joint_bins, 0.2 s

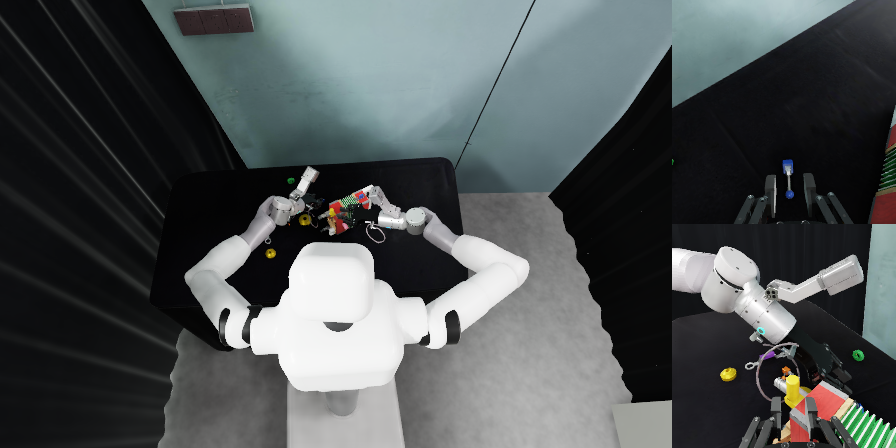R joints 64 55 -91 -92 67 -13 29, 454 -17 181, 28 93 -25, 96 -29 -1, 22. L joints -53 33 65 -82 -60 36 7, 582 81 75, 62 -42 -67, -56 -83 0, 29. Camera -193 4 1278, 48 0 -88, 0 -100 0

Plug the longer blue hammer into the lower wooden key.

128 128 128 128 128 128 128 78 128 124 130 135 131 124 126 103
